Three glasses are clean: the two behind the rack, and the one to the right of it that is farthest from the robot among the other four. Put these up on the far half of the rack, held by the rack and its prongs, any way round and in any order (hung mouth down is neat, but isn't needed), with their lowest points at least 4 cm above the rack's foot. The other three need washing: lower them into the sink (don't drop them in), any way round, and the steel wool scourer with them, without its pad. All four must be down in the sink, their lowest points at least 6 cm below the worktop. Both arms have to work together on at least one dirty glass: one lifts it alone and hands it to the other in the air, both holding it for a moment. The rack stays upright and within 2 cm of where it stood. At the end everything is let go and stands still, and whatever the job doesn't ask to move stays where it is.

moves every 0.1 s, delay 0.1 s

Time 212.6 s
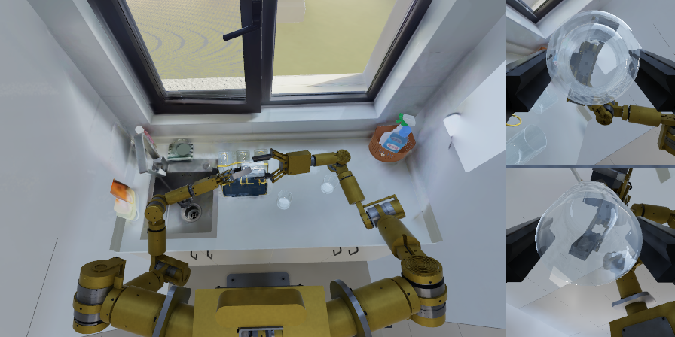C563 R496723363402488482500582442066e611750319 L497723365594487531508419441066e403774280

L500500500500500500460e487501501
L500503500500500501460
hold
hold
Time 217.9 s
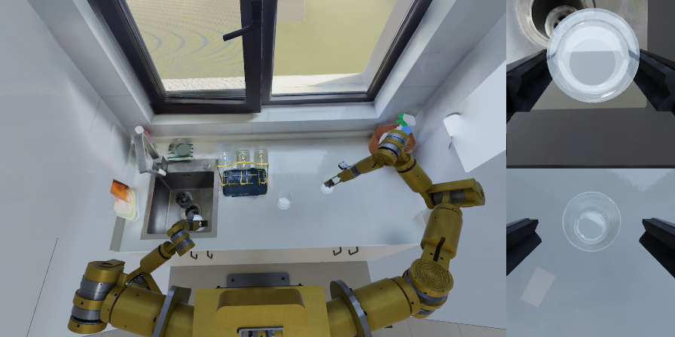C563 R588770370486596524586499551087e655711325 L422834341500594533600501499066e380776270

L499504499e505502495
L502502499
hold
hold
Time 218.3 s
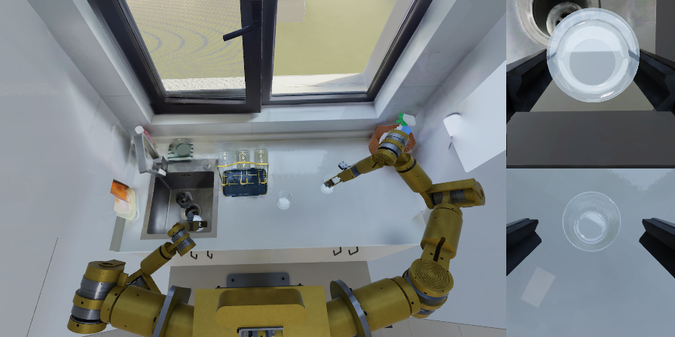C563 R588770370486596524586499551087e655711325 L421836341499594533600502499066e380776268

hold
hold
hold
hold
R500510501499501500500 L500500500499500500515
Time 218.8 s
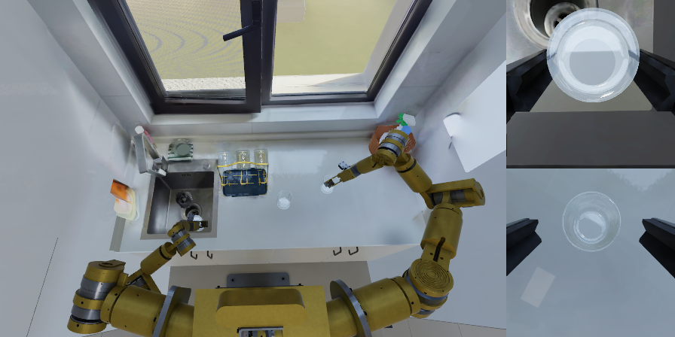C563 R588770370486596524586499551087e655712325 L422836341499594533600501499066e380776268

R500519503 L500500500499500500515
R499524503 L500500501500500500513
R499526502 L500500500
R499525502
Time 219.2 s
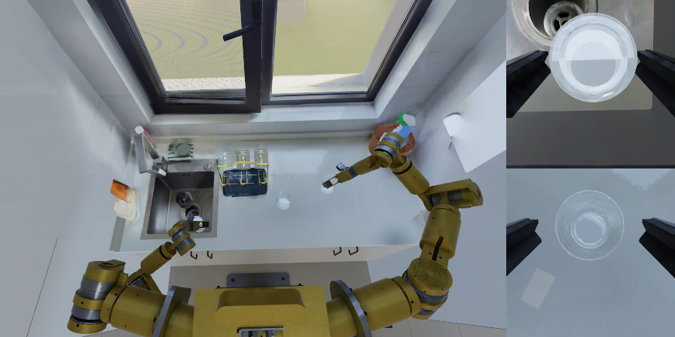C563 R587777372487596524586499550087e655715324 L422836341499595532600501499078e380776268

R499523502
R499520501
R499517500 Le505502495
R499509500499500501460 Le505502495
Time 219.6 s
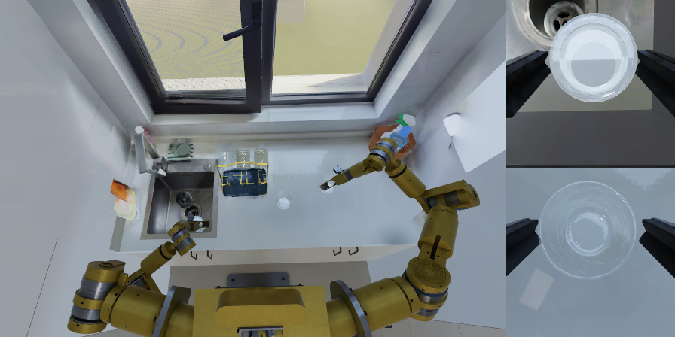C563 R587787373487596524587499550087e656719322 L421836342499594533600502498078e380776268

R500503499500500501460 L502500499
R501501499500500500460
R501501499500500499460
R499500500500500500460
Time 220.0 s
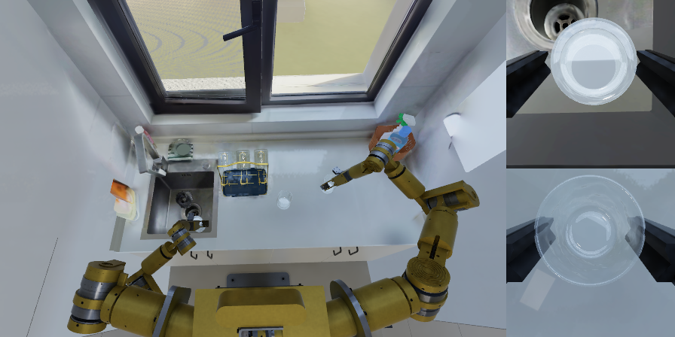C563 R587788373486596524586500550066e656719322 L422836342499595533600501498078e381777268

R500499501500500500460
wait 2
R499489499 L500489498
R499477499 L500479496
R491464499498501504490 L502465503502502499500
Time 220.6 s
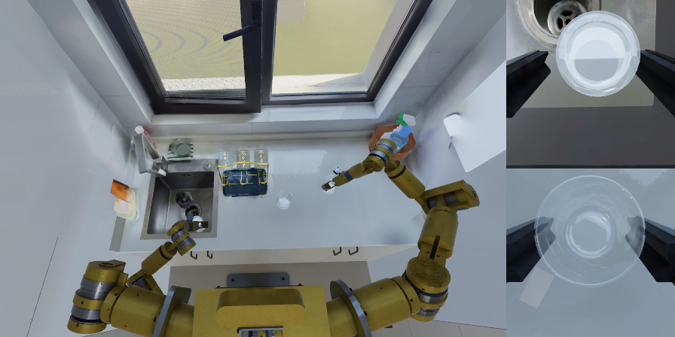C563 R588784372488597523586499550066e655718323 L421832340498595532600502499078e383776269

R484456496496502507490 L502454509503503499500e520498516
R469455490494504513490 L503450524505507498500e522495525
R456457484491506519490 L506450534506510497500
R453460481488506521490 L508449540507510495500
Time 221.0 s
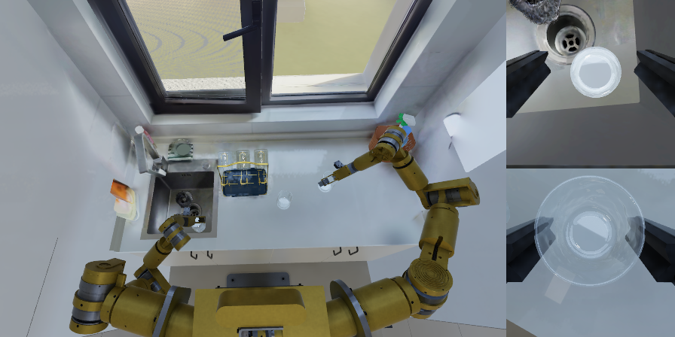C563 R575767367470594514587521544066e652714326 L422813347504593536599500488078e389774278

R452461483488506521490 L510449541508510493500
R450462487488507522490 L514450539509509490512e511488528
R450464489487507522490 L520451537509509487512e513490522
R450467495487506522490e485519503 L528453534509509482509
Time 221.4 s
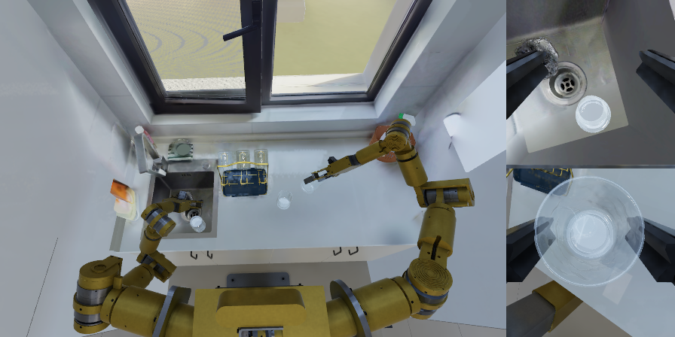C563 R553749360441581502578556528066e648716327 L427793363522587544595490472088e390770291

R449469499487506522490e482524502 L530454533510509481500
R447471504486507523490 L530455531510508480500
R449474510487506522490 L532456528510509479500e512500502
R449477515486506522490 L532456525512508480500e517503496
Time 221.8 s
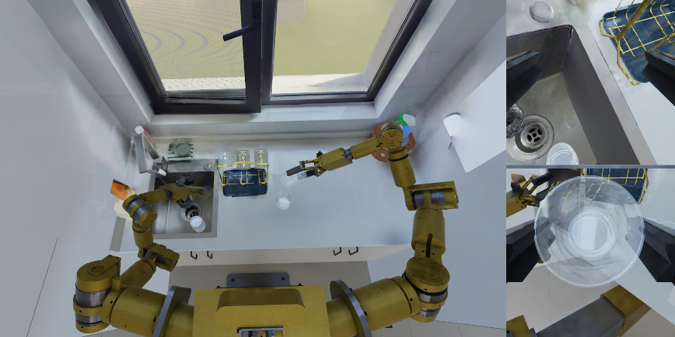C563 R531736363417556496556583507066e641726327 L441774376553568551584469455089e393769294

R448478519486506522490 L534454523513506480500
R448481522486506522490 L533454515516505483500
R448482524486506523490 L531453510518503484500
R450483526487506521490 L532455498514504482500
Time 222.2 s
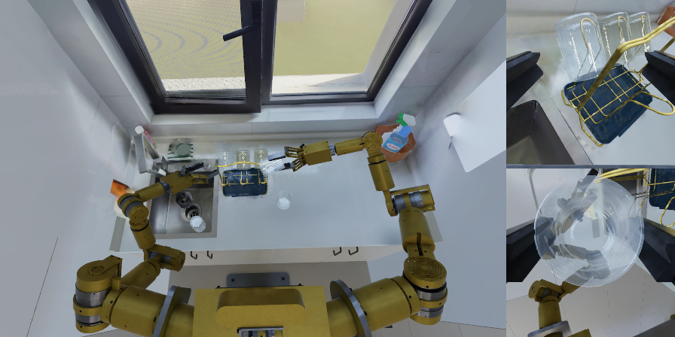C563 R509726373403524497524596485066e627737326 L456752385572536560570463439089e399771289

R453485524487505519490 L531455490510506479500
R464488518490503515490 L528458485505509478500
R474492512493502511490 L525460483502511478500e499504491
R486495506496501506490 L521463485501510479500e495504493
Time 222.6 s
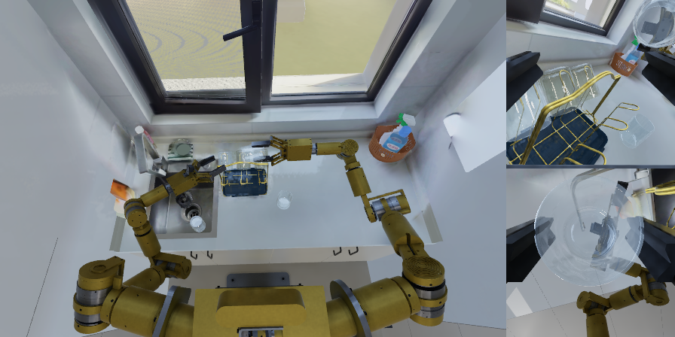C563 R495721381400504501503596472066e613744323 L468734380584507553550452428089e404773282

R495499499 L517472486499509482500
L513481490499507487500
L509485493499505491500
L504492497500503495500e492502499
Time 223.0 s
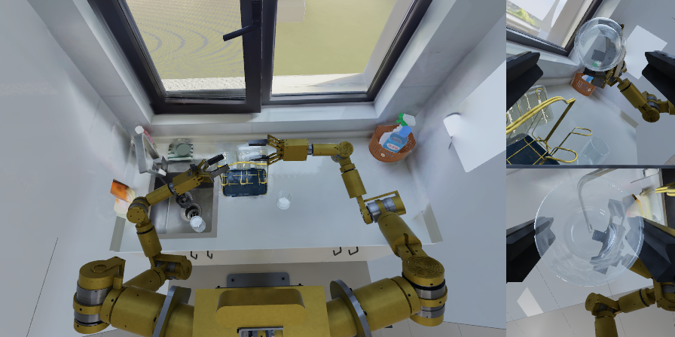C563 R492721382400500501500595469066e610745323 L475723374590485542527442423089e404774280

L501498500e489502499
L500503500
hold
hold
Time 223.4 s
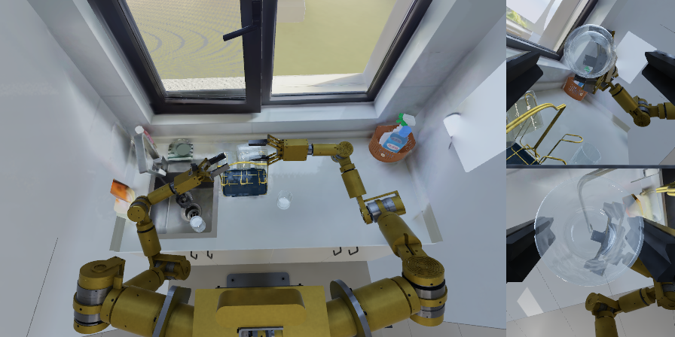C563 R492721382400500501500595469066e610745323 L476721374590483541524442422089e403774280

hold
L508500504
L516501507499500501500
L524500508
L528498509500501501500e500496510
L527496509e496496511
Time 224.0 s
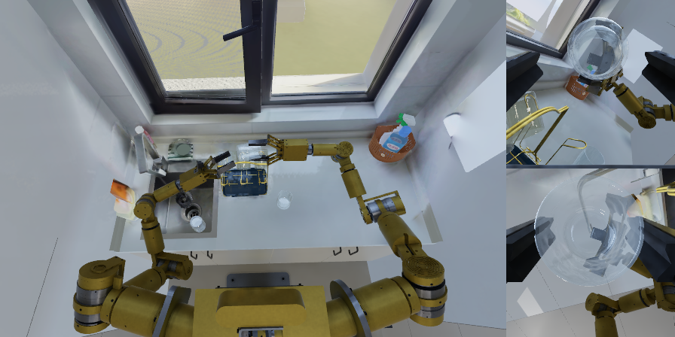C563 R492721382400500501500595469066e610745323 L485721378590484541525442423089e406773282

L523497509
L519496507
L517496505
L510497502500501499460e490499505
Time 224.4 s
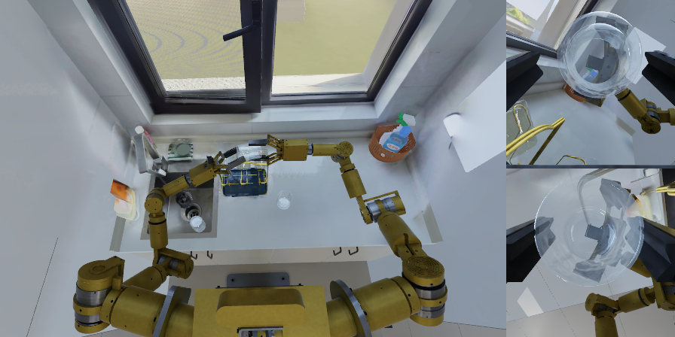C563 R492721382400500501500595469066e610745323 L492721382590485541526442423089e406772286

L503498500500501499460e482502504
L499503501500500501460
L500502500500500501460
L500501500500500500460
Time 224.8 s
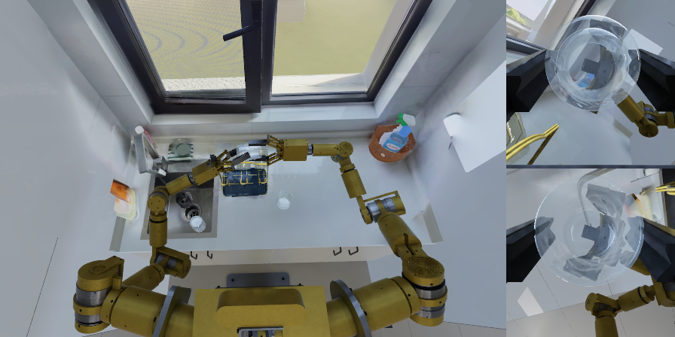C563 R492721382400500501500595469066e610745323 L494719382590484540524442422066e404771287

L500500500500500500460
hold
R500500500500500500523
R500499500500500500523
